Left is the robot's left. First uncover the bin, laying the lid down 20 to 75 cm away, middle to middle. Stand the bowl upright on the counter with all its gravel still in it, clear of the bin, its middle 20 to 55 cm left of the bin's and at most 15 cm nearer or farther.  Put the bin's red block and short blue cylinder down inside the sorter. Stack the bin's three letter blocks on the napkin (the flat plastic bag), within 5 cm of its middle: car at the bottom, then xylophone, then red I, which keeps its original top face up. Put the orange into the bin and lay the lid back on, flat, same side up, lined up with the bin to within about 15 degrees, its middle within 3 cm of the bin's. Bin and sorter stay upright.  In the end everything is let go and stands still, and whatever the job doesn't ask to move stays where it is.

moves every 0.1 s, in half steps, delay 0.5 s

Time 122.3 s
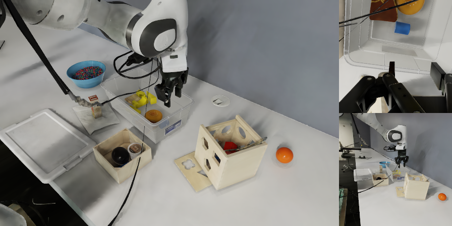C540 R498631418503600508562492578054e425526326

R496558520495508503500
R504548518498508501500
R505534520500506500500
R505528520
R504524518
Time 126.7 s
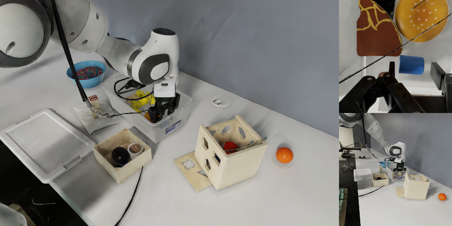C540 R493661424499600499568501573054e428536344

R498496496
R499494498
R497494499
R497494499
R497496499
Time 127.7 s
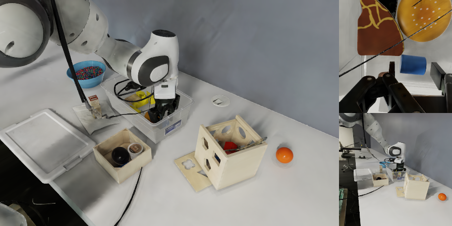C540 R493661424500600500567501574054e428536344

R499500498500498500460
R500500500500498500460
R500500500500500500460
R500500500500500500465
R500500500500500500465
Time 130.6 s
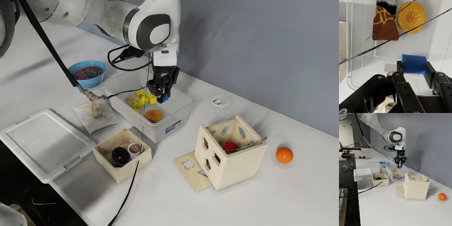C540 R495628423500600505564497577034e425527329

R558476455504490489490
R569472449507488488490
R558478459506492488490
R560478454506492490490
R563476455508490489490
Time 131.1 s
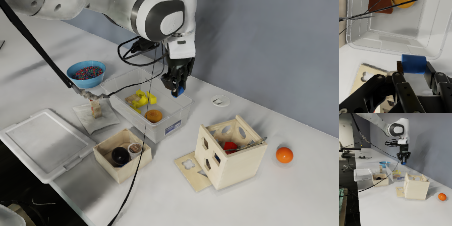C540 R507617413504599511560489579034e425524320

R572474450510488489490
R554480461507492492490
R556480460508492494490
R559480461510490493490
R570478456512490492490
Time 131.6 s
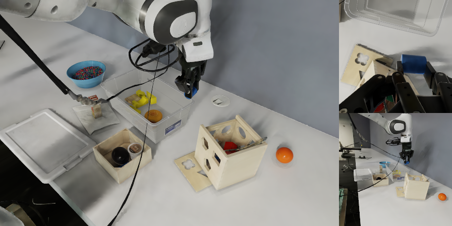C540 R517613405508598515555483582034e425523316

R558484464508492494490
R562484462509492491490
R567484464509490491490
R574484460511490490490
R564488467507492492490
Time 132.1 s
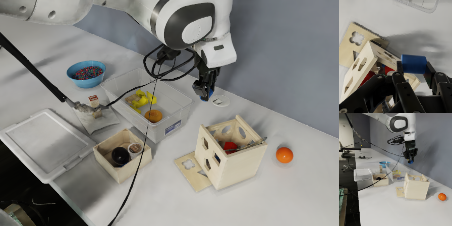C540 R528609397511597522548476584034e426522313

R560504473506494493490
R552516484504494494490
R550528489503496492490
R548532490501496493490
R539528494499498494490
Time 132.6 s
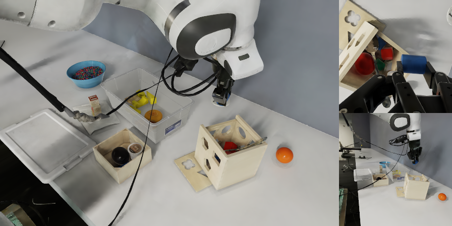C540 R539606387513594530542467585034e427522311

R529526500
R522526505
R519526507
R517528507
R516528506
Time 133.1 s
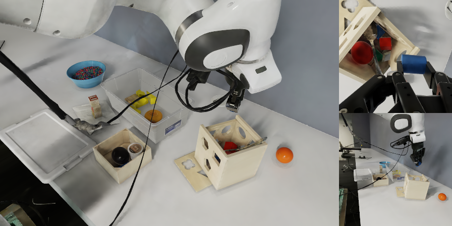C540 R544608384514593533539464585034e429523312

R516528506
R514522507
R515516508
R515512508
R515508508
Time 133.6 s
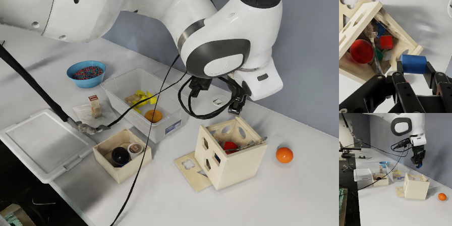C540 R545612384515593534538463585034e430523313

R515508508
R515508508
R512506507
R510504506
R510500506
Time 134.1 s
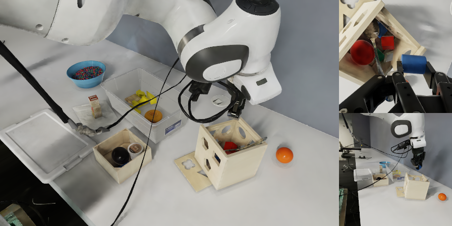C540 R545614384515593533538463585034e430524314

R506496504
R504496500
hold
hold
hold
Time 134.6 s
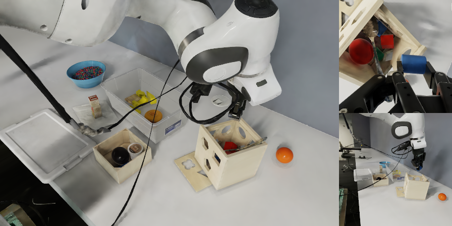C540 R546615385516593533538464585034e431524315

hold
hold
R496500500
R496500500
hold
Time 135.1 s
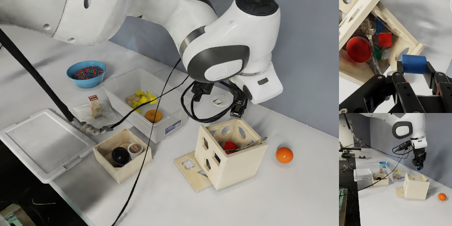C540 R547615385517593533538464585034e431524316

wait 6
R501506497496492502490
R503514496493484503490
R506528495491474504490
R513540494489470505490
R517560499492478502490
R518574500494488501490
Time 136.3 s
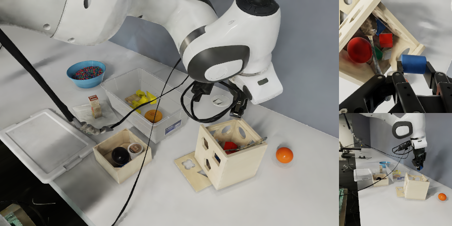C540 R546615385515593532538464585034e432525316

R516584506496494500490
R514586507
R516564506
R515560504
R512552503
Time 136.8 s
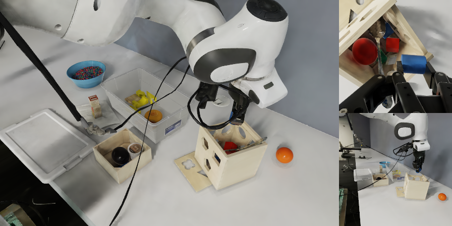C540 R545622384508595530527469591034e434527320

R512546501
R509544500
R509540500
R509536500
R510528498
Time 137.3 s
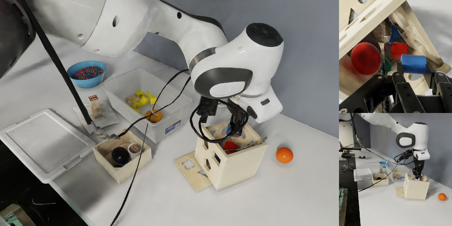C540 R545633385506596528526471592034e437530326

R510526498
R510524498
R508522498
R507522497
R507520497
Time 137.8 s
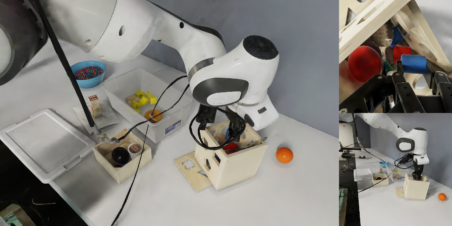C540 R545639386506596528526471592034e439531328

R509520496
R509518496
R509516496
R509512496
R507510497
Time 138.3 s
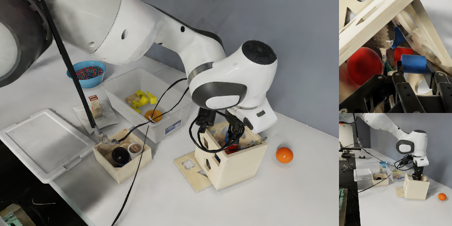C540 R545641386506596528526471592034e439532329

R507510497
R505510497
R504506498
hold
hold
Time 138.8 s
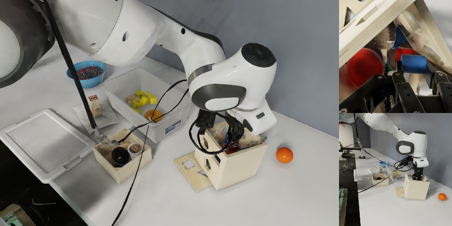C540 R546643386506596528526471592034e440532329

hold
hold
R500498500500500500514
R500498500500500500505
R500498500500500500505
